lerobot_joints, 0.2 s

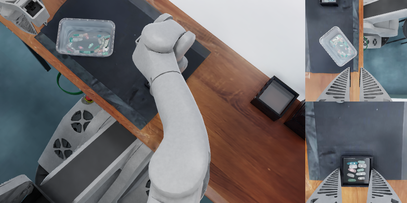R joints 3 -9 -108 -68 32 -56 57, 546 -22 24, 0 -1 -100, 100 -2 0, 86. L joints -65 66 158 -128 -31 43 -60, 408 311 177, 3 0 -100, -100 1 -3, 27. Camera 267 -212 1097, 19 17 -97, 65 -76 0
{"right_j1.pos": 2.7, "right_j2.pos": -9.2, "right_j3.pos": -107.6, "right_j4.pos": -68.2, "right_j5.pos": 31.6, "right_j6.pos": -55.7, "right_j7.pos": 57.3, "right_grip.pos": 72, "left_j1.pos": -65.3, "left_j2.pos": 65.8, "left_j3.pos": 157.7, "left_j4.pos": -127.6, "left_j5.pos": -31.0, "left_j6.pos": 42.6, "left_j7.pos": -59.6, "left_grip.pos": 22}

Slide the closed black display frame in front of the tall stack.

{"right_j1.pos": 3.4, "right_j2.pos": -12.7, "right_j3.pos": -108.1, "right_j4.pos": -71.5, "right_j5.pos": 31.7, "right_j6.pos": -55.7, "right_j7.pos": 56.8, "right_grip.pos": 69, "left_j1.pos": -65.3, "left_j2.pos": 65.8, "left_j3.pos": 157.7, "left_j4.pos": -127.6, "left_j5.pos": -31.0, "left_j6.pos": 42.6, "left_j7.pos": -59.6, "left_grip.pos": 23}
